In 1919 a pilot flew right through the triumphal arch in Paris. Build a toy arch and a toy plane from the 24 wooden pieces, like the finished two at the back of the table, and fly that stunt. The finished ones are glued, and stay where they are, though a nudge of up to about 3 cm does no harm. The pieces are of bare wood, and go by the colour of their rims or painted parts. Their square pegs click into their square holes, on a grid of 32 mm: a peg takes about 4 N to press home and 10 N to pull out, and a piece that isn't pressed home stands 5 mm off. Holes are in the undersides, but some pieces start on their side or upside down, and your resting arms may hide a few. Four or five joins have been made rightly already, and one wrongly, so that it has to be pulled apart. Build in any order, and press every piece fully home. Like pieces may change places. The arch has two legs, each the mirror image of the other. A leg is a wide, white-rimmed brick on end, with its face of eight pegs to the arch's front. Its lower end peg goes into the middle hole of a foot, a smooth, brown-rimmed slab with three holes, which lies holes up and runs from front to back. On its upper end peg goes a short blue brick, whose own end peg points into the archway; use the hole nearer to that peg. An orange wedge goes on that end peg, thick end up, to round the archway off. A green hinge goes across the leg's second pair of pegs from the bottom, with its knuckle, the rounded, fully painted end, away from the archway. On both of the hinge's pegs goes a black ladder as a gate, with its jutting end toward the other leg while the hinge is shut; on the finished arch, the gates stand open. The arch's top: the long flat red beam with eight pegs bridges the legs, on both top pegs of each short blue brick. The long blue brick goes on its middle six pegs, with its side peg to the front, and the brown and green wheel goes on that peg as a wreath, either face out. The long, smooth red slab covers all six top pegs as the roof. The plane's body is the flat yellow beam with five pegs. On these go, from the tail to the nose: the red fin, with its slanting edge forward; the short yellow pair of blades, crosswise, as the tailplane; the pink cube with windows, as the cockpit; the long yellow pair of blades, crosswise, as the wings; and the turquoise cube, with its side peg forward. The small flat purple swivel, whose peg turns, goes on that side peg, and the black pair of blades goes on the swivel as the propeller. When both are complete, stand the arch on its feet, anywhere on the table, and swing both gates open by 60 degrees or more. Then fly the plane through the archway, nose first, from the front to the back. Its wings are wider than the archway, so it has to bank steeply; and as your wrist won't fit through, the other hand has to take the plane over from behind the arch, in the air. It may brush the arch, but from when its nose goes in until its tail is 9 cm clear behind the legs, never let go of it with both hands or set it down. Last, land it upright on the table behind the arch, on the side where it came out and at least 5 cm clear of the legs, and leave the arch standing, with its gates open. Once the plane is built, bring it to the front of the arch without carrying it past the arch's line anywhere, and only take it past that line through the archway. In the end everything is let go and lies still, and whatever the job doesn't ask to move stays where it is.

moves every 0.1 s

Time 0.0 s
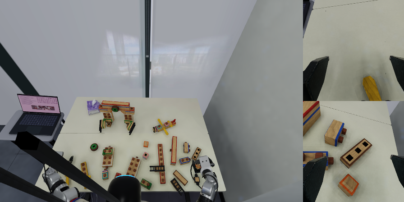C547 R582725341500549587597477513082e556707264 L367737351492555583599515499082e408702285

L499494496501495496466
L497488492502490492466
L503481485503486487478
L509478479502484485495
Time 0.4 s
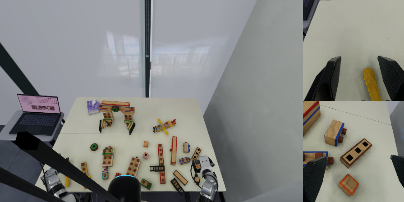C547 R582725341500549587597477513082e556707264 L366736345487557581599507511049e406705278

L515482471499486488500
L518485469496489490500
L517489469495492493500
L511491477497494495500
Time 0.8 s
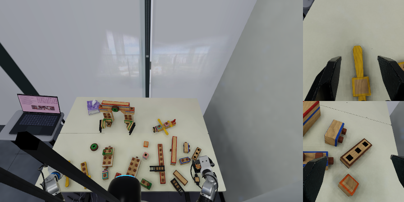C547 R582725341500549587597477513082e556707264 L372733334483564575597498523049e406708267

L508499481497495497500
L505503483496496499500
L504506483495497500500
L503505485496497500500
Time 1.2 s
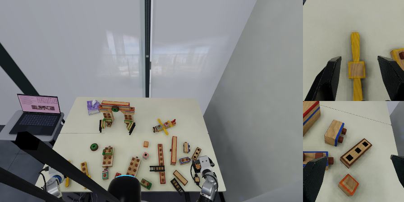C547 R582725341500549587597477513082e556707264 L374734329482568571596499526049e407709263

L502504488497497500500
L501504489497497500500
L500503490498498500500
L500504490498498499500
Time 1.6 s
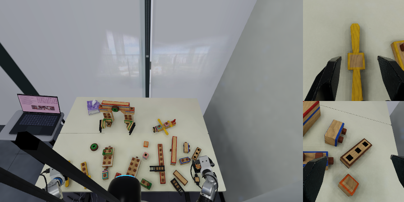C547 R582725341500549587597477513082e556707264 L376736326481571568596500528049e408710262

L500503490498498500500
L500503491498498500500
L499501494
L498500496
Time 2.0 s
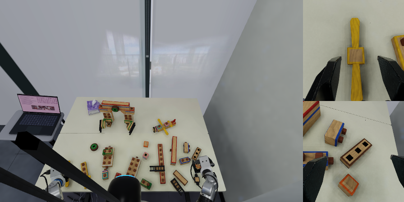C547 R582725341500549587597477513082e556707264 L376737324480572567596500528049e408711261

L497500497
L497499497
L497499497
L497499497
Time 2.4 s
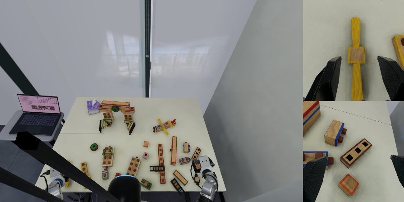C547 R582725341500549587597477513082e556707264 L376736324480572567596500529049e408711260

L498500498
hold
hold
hold
L499511502
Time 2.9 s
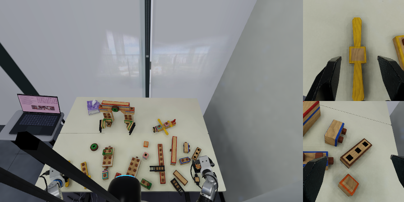C547 R582725341500549587597477513082e556707264 L376737324479572567596500529049e408711260

L498519505
L497522506
L496518506
L497515506
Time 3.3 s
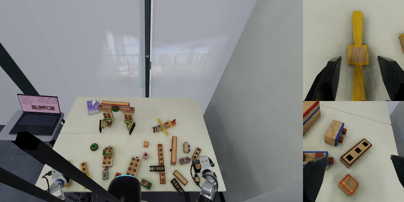C547 R582725341500549587597477513082e556707264 L375743325480572567596499530049e409713261

L498513506
L498510505
L498507504
L498507504
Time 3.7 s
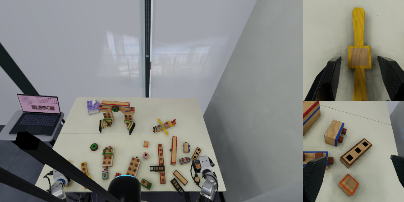C547 R582725341500549587597477513082e556707264 L375747326480572567596499530049e410714262

L499507504
L499508504
L499506504
L499504503500500501460
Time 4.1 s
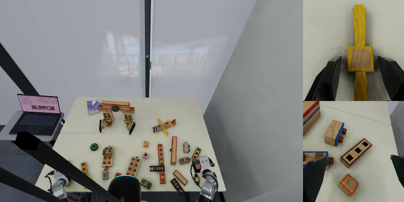C547 R582725341500549587597477513082e556707264 L375749327480572566595499530049e410714263

L500501502500500501460
L500500501500501501465
L500500501500501501470
L500500501500501501470
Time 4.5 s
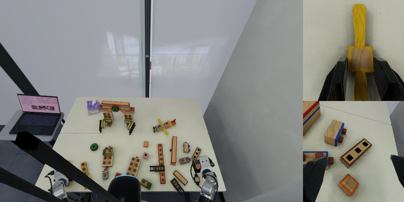C547 R582725341500549587597477513082e556707264 L374749327480572567595499530031e411715263

L500500501500500500470
hold
hold
hold
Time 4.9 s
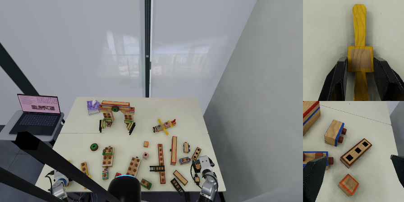C547 R582725341500549587597477513082e556707265 L374749328479572567595500530031e411715264

hold
R487500505499495504460 L500494500
R473500511498491509460 L500488500
R462501514496487513460 L501480502500501501490
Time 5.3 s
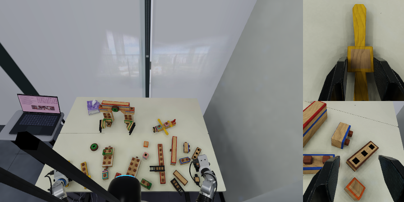C547 R579725343495549587597480517050e556707266 L374749327480573566595500530031e410714264

R456501513496485514473 L502473505502502501490
R466501509497488510486 L503478505
R466501507497487510495 L510480514504507502490
R462500507496486511500 L518480524506512504490
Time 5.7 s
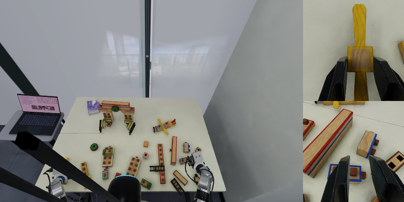C547 R565725347473550582594496533024e556707270 L376741330481571568597501526031e409712265

R468500506496488510500 L517483523506512505490
R467501504495488511500 L521484524506514505490
R463500503495487512500 L524485526507516506490
R469500502496489510500 L521486523506514505490
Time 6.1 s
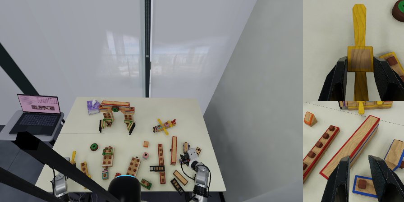C547 R555725349458550576589507545024e556707274 L382737337488566574599505512031e408711266

R467500500495488510500 L524487523506514505490
R463499500494486511500 L527486524507515506490
R468499500495488510500 L523488519506513505490
R468500498494488510500 L524488518506514506490
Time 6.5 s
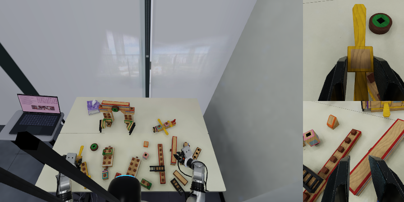C547 R544725350442548566580519556024e555707278 L391734345498560580599509496031e408711269

R464499496494486511500 L528487520506515506490
R469498497495488510500 L523487517506513505490
R468499495494488510500 L526488516506514505490
R464498494493486511500 L529487516507515506490
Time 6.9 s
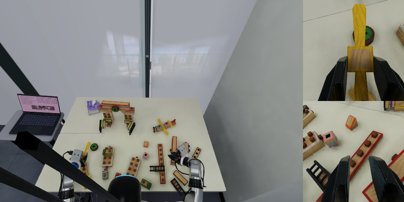C547 R533725349428545553568531566024e554707282 L401731351509555583597515479031e409711271

R469497495494488510500 L525488514506513505490
R469497493493487510500 L527488513506514506490
R465497491492486510500 L531488513507516506490
R470497493493488509500 L525489511506512505490
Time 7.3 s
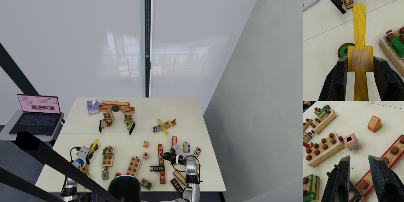C547 R523724347418541540556541572024e552707285 L409728355519552584591522466031e409711273

R469497491492487509500 L528490509506513506490
R466496489491485509500 L533489509506516506490
R471496491493488508500 L527490507506513505490
R470498489491488507500 L528490506506514505490
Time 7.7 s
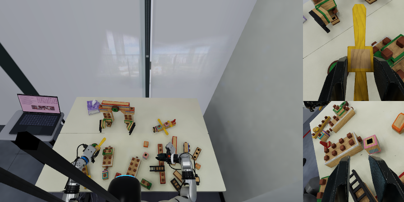C547 R513723344410537524541552575024e550707290 L419726358530548582583529453031e409711275

R465498487490485508500 L532489506507515506490
R471497490492488507500 L527491505506513505490
R470500489492489506500 L525492503505512505490
R466500488492488505500 L526492502505512505490
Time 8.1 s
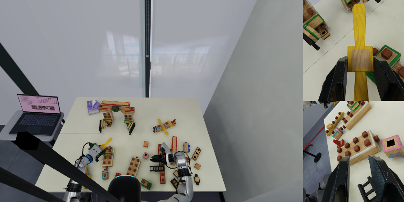C547 R503724340406532507527562574024e547707294 L429724359540546579572537442031e410711278

R462499488492487505500e489499514 L528491502506513505490
R476499492495492503500e495496509 L532491501507515505490
R489499496497497502500 L537491499507518506490
R496497499 L541491497508520507490
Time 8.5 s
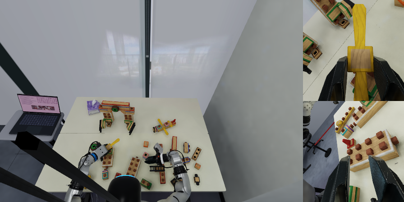C547 R495725338405530497519567572024e545707296 L440722359551544574557546432031e410710280

R497496500 L542493495508521508490
R498497500 L541494493508520508490
R498497500 L541495492508520508490
R498497500 L540496489508520508490
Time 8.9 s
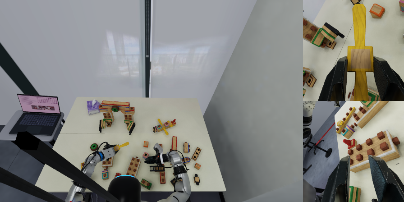C547 R495724338404529497518567571024e545707296 L452721357562545565538555426031e411710283

R499497501 L539497488508521508490
R499498501 L537498486508521508490
L536499485508520508490
L534501484508520508490
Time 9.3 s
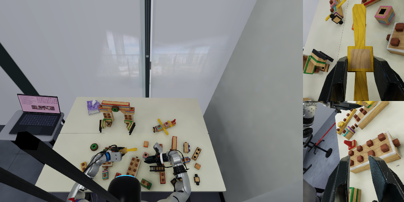C547 R495724338404529497518567572024e545707297 L466722352572547551511565425031e413710287

L533502482508520508490
L530503482508519508490
L525504484507517507490
Re504495500 L521502487506514505490
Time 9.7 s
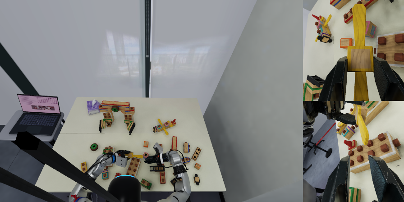C547 R495724338404529497518567572024e545707297 L474724346576551540490570429031e415710289

Re504495500 L516503490505511504490
L512503493504508503490
L511502494504507502490
L509501495503506501490
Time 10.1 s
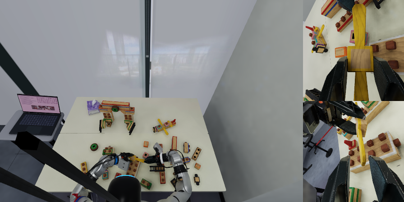C547 R495724338404529497518567572024e545706297 L479726343577554534479572434031e416710290

L508500496503505501490
L508500497503505501490
L508500497503505501490
L507499497502504500490
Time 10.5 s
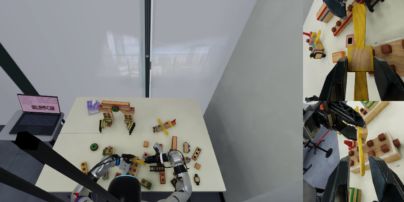C547 R495724338404528497518567572024e545706297 L481728341578555530473573437031e416711291

L505498499
L504496501
L504495501
L503494502
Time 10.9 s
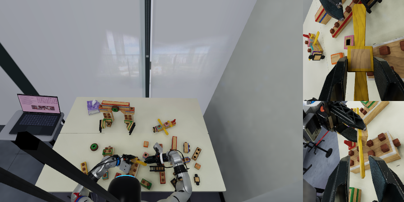C547 R495724338404529497518567572024e545706297 L481729340578556529471573438031e417711291

L503494502
L503494501
L501496501
L501497501
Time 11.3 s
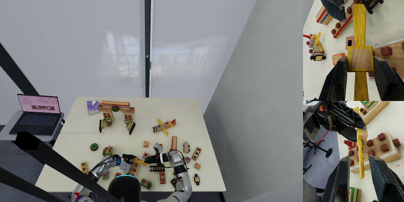C547 R495724338404529497518567572024e546706297 L482728340578555529471573438031e417711291

L501497501
L501498500
hold
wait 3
R492503501499499501500
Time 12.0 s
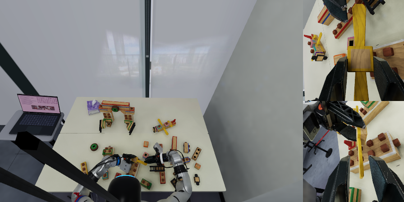C547 R495724338404529497518567572024e545706297 L482727341578555530472574438031e417711291

R485506502497499502500
R483507502496499502500
R485507501
R488506500
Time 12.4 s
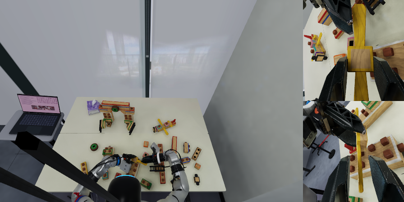C547 R490725339404526495516570570024e542707299 L482727341578555530472574438031e417711291

R489505499
R490504499
R492502498
R492502498
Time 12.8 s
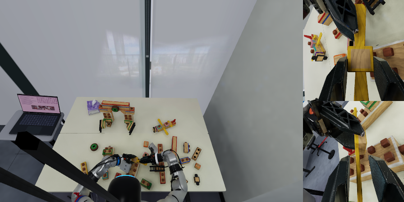C547 R487727339404527496517570569024e541708299 L482727341578555530472574438031e417711291

R491502498
R490502498
R493501498500499500477
R495500498500499500477
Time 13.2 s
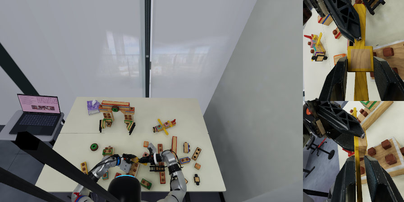C547 R485727339404527496516570569008e540709299 L482728341578555530472574438031e417711291

R496500498500499500489
R497501499
R497501499
R497501498
R498500498
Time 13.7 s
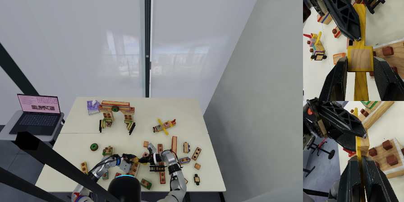C547 R485727339404527496517570569004e540709299 L481728341578555530472573438031e417711291

R498500499
R498500498
R499501498
R499500499
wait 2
L501500500500501500520
L501500500500501500520
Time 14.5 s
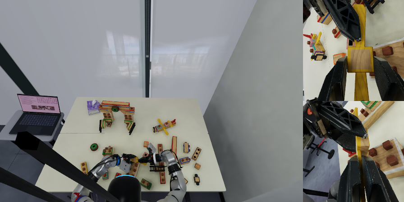C547 R484727338404527495516570569004e540709299 L482727340579554529471574439039e417711291

L501500500500500500517
R503500502 L495503503
R503500502 L495503503
R503500502 L497502501
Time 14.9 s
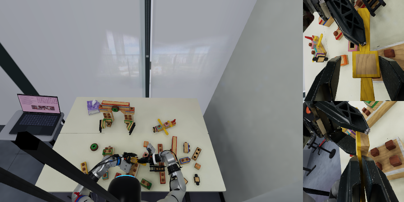C547 R484727338404527494516571569004e539709299 L482727341579554529472574439049e417711292

R502500502 L498502501
L498501500
hold
hold
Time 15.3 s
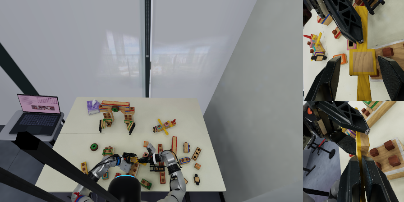C547 R484727338404527495516570569004e540709299 L482728341578555529472573438049e417711291

hold
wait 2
R505503503496504499497 L495497499
R510506506491508498497 L490493497
R516509510487513498497 L484487495
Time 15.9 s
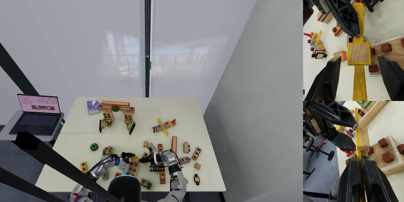C547 R487728340404529499521573565004e540709299 L479726340577556530471573438049e415710290

R519509511484516499497 L481483492
R524507514485518500497 L482480493500498493500
R526504516485519500497 L485478493500496487500
R529500517487519501497 L489478497500493481500
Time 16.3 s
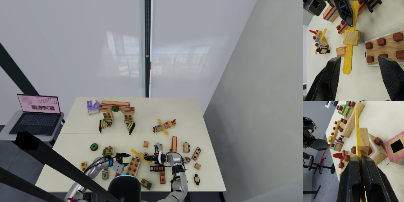C547 R494731344406531513533581549004e541709298 L473722338579552531477574437049e411708286

R530498517488520502497 L491478500500490479500
R534494517489520503497 L491480503499488479500
R536489517490521504497 L489482504499487481500
R525491511494514503497 L492487504500491487500
